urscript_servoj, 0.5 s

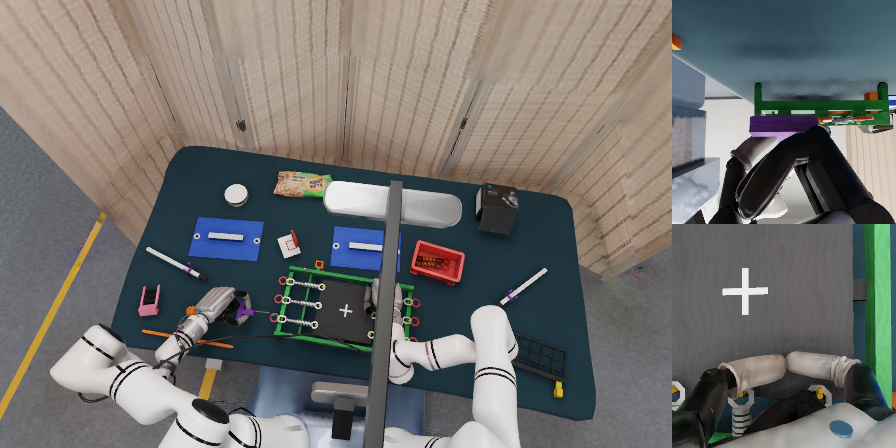R joints 66 -103 23 -104 2 84 -47, 371 -47 58, -7 38 -92, 99 -7 -10, 0, tips 15 98 105, 5 109 146, -8 77 94, -25 82 78, -43 75 77. L joints -27 -74 15 -86 82 70 -24, 304 277 75, -6 -88 -48, 100 -7 1, 12, tips 16 97 111, 44 110 139, 34 76 79, 51 74 70, 61 80 51. Camera 14 26 1205, 46 3 -89, 10 -99 2
servoj([1.1447, -1.7980, 0.3987, -1.8141, 0.0365, 1.4578, -0.8277]) # right
rq_move(254) # right
set_thumb([0.015, 0.098, 0.105]) # right
set_index([0.005, 0.109, 0.146]) # right
set_middle([-0.008, 0.077, 0.094]) # right
set_ring([-0.025, 0.082, 0.078]) # right
set_little([-0.043, 0.075, 0.077]) # right
servoj([-0.4776, -1.2841, 0.2672, -1.4970, 1.4336, 1.2145, -0.4178]) # left
rq_move(224) # left
set_thumb([0.016, 0.097, 0.111]) # left
set_index([0.044, 0.110, 0.139]) # left
set_middle([0.034, 0.076, 0.079]) # left
set_ring([0.051, 0.074, 0.070]) # left
set_little([0.061, 0.080, 0.051]) # left

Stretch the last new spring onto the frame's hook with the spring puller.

servoj([1.1735, -1.7518, 0.4459, -1.8497, 0.1026, 1.4616, -0.8600]) # right
rq_move(255) # right
set_thumb([0.015, 0.098, 0.106]) # right
set_index([0.005, 0.108, 0.146]) # right
servoj([-0.5345, -1.2710, 0.3028, -1.2869, 1.4997, 1.1783, -0.5224]) # left
rq_move(255) # left
set_index([0.044, 0.110, 0.138]) # left
